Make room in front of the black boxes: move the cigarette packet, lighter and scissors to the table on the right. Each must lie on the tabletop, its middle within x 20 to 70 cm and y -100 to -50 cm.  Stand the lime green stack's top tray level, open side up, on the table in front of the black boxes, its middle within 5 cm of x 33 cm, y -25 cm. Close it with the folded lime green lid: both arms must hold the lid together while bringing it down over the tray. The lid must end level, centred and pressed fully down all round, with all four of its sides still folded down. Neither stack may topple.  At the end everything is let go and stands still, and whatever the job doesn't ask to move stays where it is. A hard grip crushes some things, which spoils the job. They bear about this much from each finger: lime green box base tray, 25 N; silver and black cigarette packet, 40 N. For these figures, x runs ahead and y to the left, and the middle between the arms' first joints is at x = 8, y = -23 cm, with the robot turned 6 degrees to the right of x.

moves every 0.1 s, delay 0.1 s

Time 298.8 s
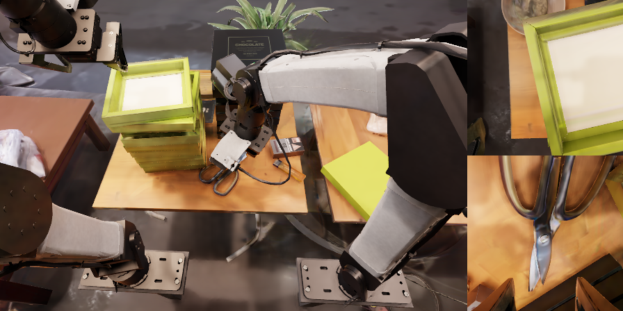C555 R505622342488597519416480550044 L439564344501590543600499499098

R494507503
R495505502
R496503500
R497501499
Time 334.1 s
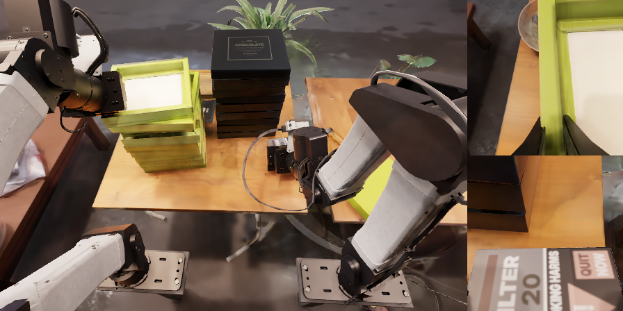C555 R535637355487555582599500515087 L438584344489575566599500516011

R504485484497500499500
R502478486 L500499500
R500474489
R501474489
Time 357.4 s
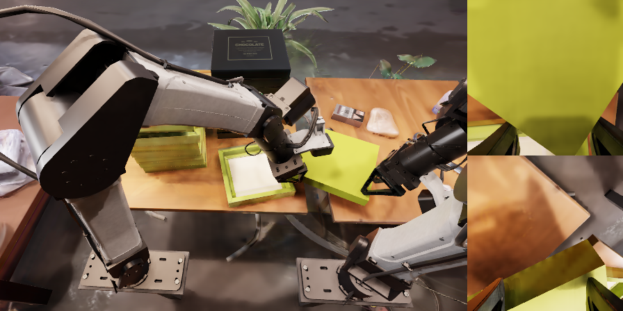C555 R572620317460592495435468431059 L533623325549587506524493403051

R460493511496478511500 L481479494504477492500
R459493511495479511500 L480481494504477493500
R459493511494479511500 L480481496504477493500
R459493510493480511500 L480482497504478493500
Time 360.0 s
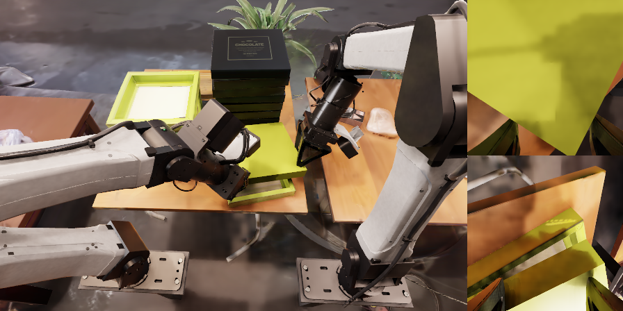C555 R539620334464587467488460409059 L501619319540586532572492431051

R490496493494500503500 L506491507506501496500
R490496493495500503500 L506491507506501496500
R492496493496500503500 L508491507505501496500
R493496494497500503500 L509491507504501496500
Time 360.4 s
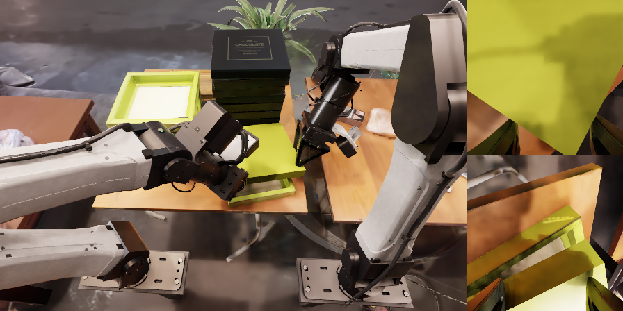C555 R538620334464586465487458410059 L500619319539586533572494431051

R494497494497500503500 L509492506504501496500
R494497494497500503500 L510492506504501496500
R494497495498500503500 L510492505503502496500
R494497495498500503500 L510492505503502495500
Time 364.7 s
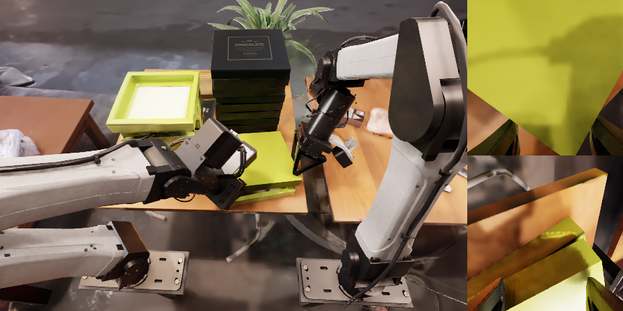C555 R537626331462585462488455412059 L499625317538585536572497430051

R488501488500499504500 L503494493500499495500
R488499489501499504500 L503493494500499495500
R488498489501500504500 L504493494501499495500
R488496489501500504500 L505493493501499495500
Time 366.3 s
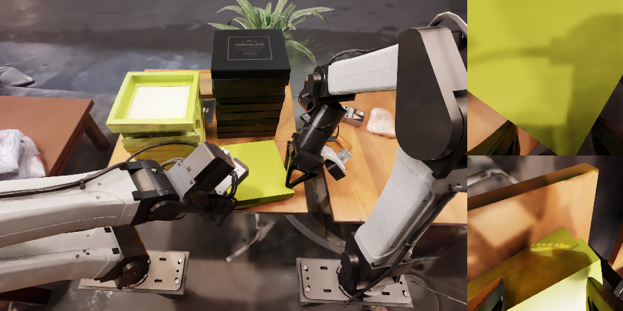C555 R533629325466587466487460409059 L495631311536586536572498431051

R497503501509499498500 L514495506504500493500
R497503502509499498500 L515496506504500493500
R497503501509499498500 L515496506504500493500
R497503502508499498500 L515495506504500493500
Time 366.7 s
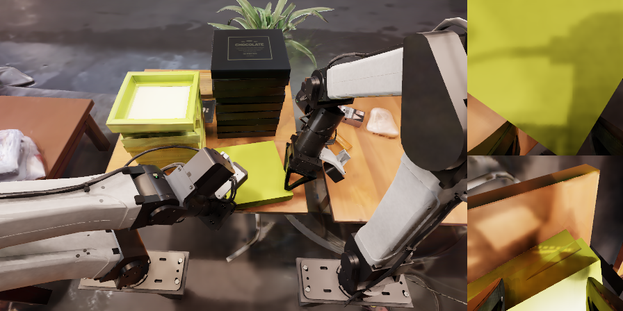C555 R532630324469590470486464408059 L494634310536586535572499431051

R497503502507499499500 L515494506504500492500
R497504503506499500500 L516492507504500492500
R498505503505499501500 L516492507504500492500
R498505503505499501500 L516492507503500493500
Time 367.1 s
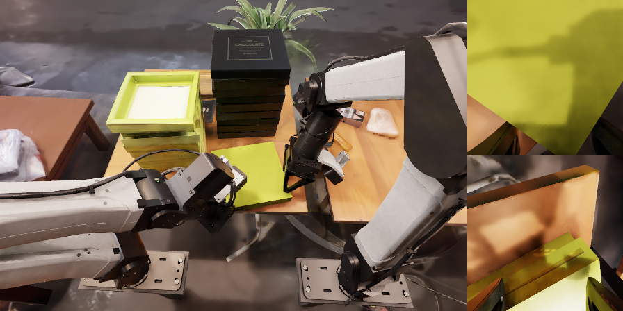C555 R532630323470591470485465408059 L494635309536586535572499430051

R499504502504499501500 L514493506503500494500
R499503502504499501500 L512493505502500495500
R503501502503499501500 L506492501502500495506
R508501502503499500500 L501492497501499496506
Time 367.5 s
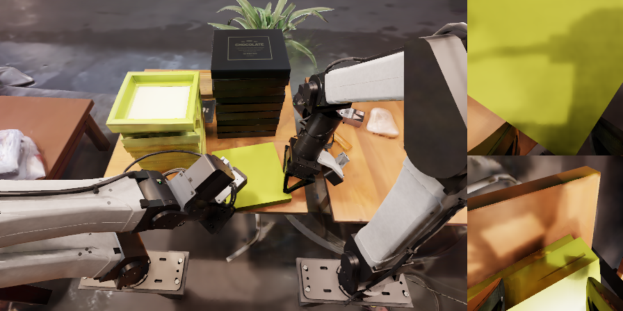C555 R532631323470590470485465408059 L494636309536586536572499430055

R511500503503499501500 L497491494501499496510
R515499505504499501500 L493493492500499498507
R517499505503499500500 L486499487497500502510
R519498505503499499500 L478507482494499506507
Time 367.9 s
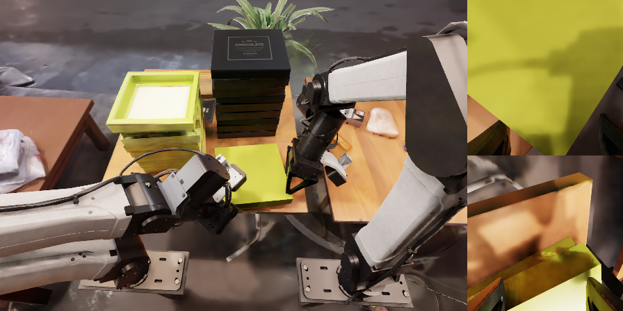C555 R534630321467589468486461409059 L495630310544580540571496430068

R522492505503499498500 L470507480492499509500
R527486507503499496500 L463506478490499512500
R526479510505499495500 L464500481490499513500
R526475512507499493500 L467495485491498514500
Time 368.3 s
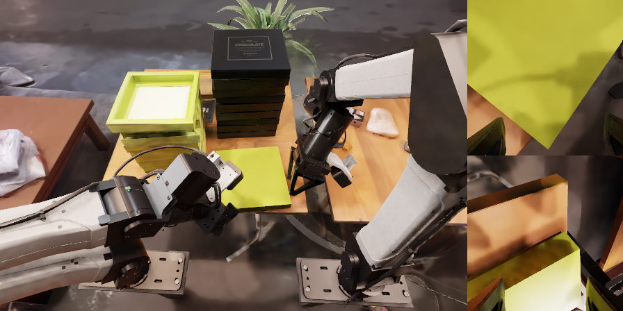C555 R535625320463585463489457411059 L494625308549577541569494428070

R523474517510499492526 L476486490493498512515
R522475522513499492526 L481484492494497510515
R522486521512500491514 L479496491493497511508
R522495517511500491500 L477508490492497512500
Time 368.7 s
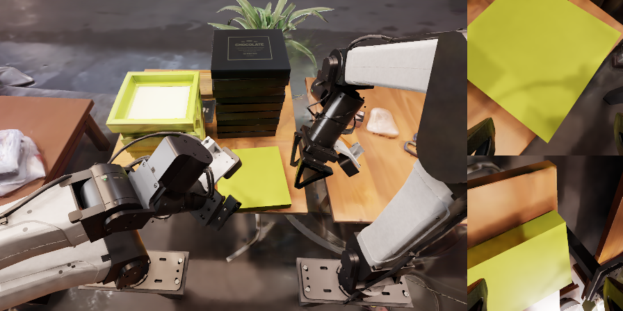C555 R535616322462586466491460409084 L496613309553573543569493427084

R523502513509501491500 L474520488491497514500
R523504514509501491500 L475521488491497514500
R523504515510501490500 L476520489491497513500
R522504515510500490500 L476519489492496512500
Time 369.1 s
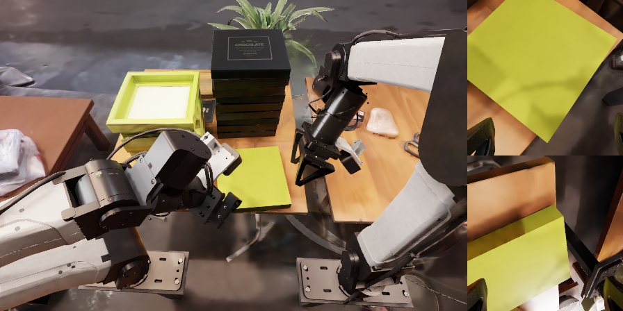C555 R535616322461586466490460409084 L495613309551575542569494428084

R520505514509500490500 L478518490492497512500
R517506511507499491500 L481516490493497510500
R514507509505499492500 L484513491494498509500
R510505506503498494500 L487511493495498507500
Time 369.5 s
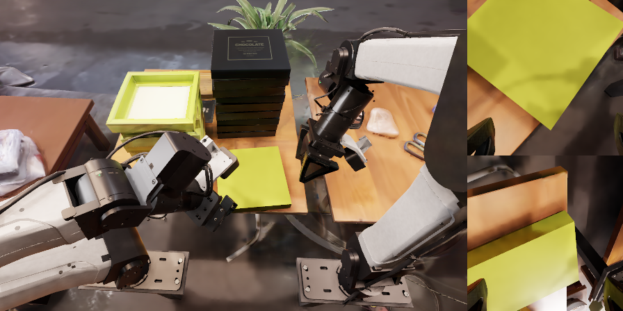C555 R539616325465589472488466407084 L492616307547579540570495429084

R507503503502499496500 L490508495497499505500
R504502501 L493505497498499504500
L496503498
L498501499
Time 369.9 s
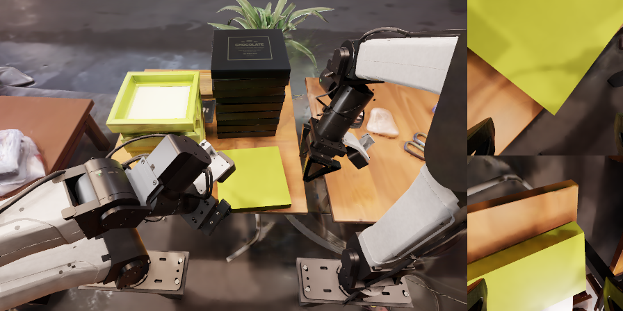C555 R540617326469591474487469406084 L489618306542582538571496430084

R499499498
R499499498
R499499498 L502499500
R499500498 L502499500
R499500498
R499500498
R499500498
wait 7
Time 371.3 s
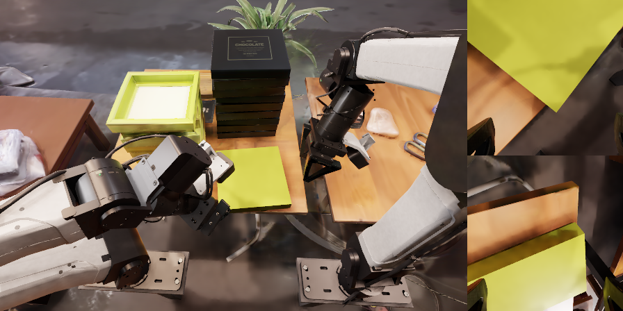C555 R540617326469591474487469406084 L489618306542582538571496430084

hold
hold
hold
hold
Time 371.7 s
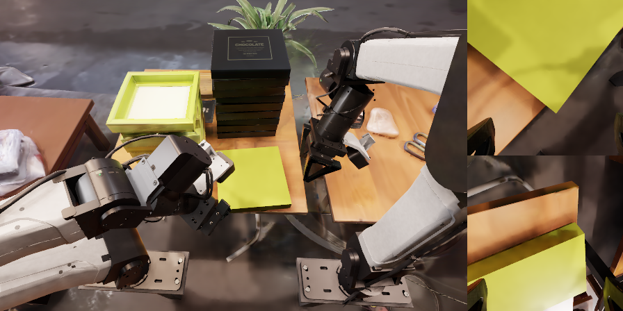C555 R540617326469591474487469406084 L489617306542582538571496430084

hold
hold
hold
hold
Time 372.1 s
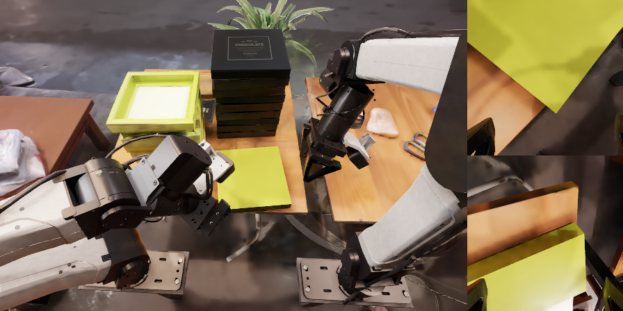C555 R540617326469591474487469406084 L489617306542582538571496430084

done
